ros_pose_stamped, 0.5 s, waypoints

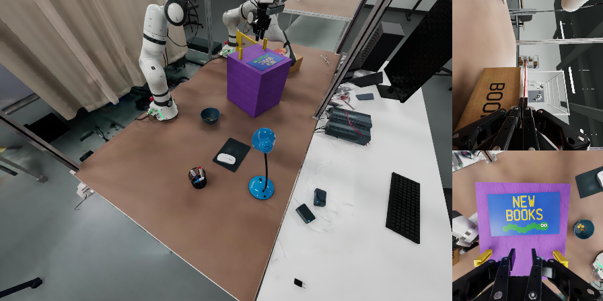R 469 -55 456, -1 -1 -100, -34 -94 1, 36. L 488 480 133, -40 92 2, 3 -1 100, 4. Camera 856 -1144 861, -29 51 -81, 87 49 -1
right_pose: {position: {x: 0.4686, y: -0.0545, z: 0.4564}, orientation: {x: 0.985, y: -0.171, z: -0.002, w: 0.005}}
right_gripper: {position: 0.0358}
left_pose: {position: {x: 0.4885, y: 0.4804, z: 0.1330}, orientation: {x: 0.134, y: -0.687, z: -0.698, w: 0.152}}
left_gripper: {position: 0.0040}

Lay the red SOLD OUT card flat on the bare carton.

right_pose: {position: {x: 0.4684, y: -0.0542, z: 0.4571}, orientation: {x: 0.985, y: -0.172, z: 0.000, w: 0.004}}
right_gripper: {position: 0.0365}
left_pose: {position: {x: 0.4919, y: 0.4793, z: 0.1238}, orientation: {x: 0.141, y: -0.695, z: -0.691, w: 0.141}}
left_gripper: {position: 0.0002}
